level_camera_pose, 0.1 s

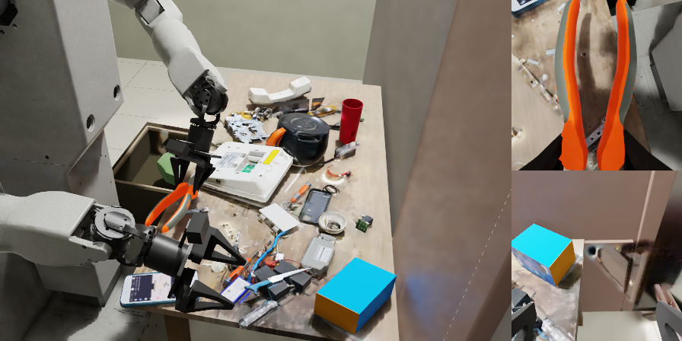R -26 612 504, 93 34 -16, -18 2 -98, 89. L -147 695 845, -25 81 -54, -91 -1 41, 41. Camera 777, 1 61 80, 100 -2 0
R493653376593534484482502402089 L463674461475581446409499541041

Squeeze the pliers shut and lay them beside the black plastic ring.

R494653376 L474667463477581446408500540000
